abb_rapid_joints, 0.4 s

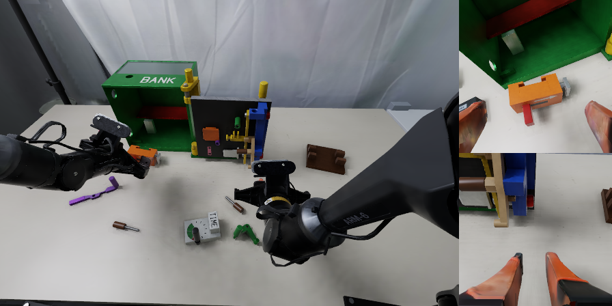R joints 59 112 -33 73 -50 -19, 309 -108 58, 86 -4 -51, -5 -100 0, 24. L joints -2 98 -30 -4 -25 21, 383 250 94, 80 -7 -59, -30 -91 -30, 99. Camera -14 -12 481, 72 0 -70, 0 -100 0
T_ROB_R: MoveAbsJ [58.6,111.5,-32.7,73.3,-49.8,-19.0], vmax, fine, tool0;
T_ROB_R: g_MoveTo 24.2;
T_ROB_L: MoveAbsJ [-2.3,97.7,-29.7,-3.6,-24.8,20.7], vmax, fine, tool0;
T_ROB_L: g_MoveTo 99.3;

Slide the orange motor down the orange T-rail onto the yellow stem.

T_ROB_R: g_MoveTo 24.0;
T_ROB_L: MoveAbsJ [-1.1,98.1,-29.7,-9.1,-20.5,18.6], vmax, fine, tool0;
T_ROB_L: g_MoveTo 99.7;
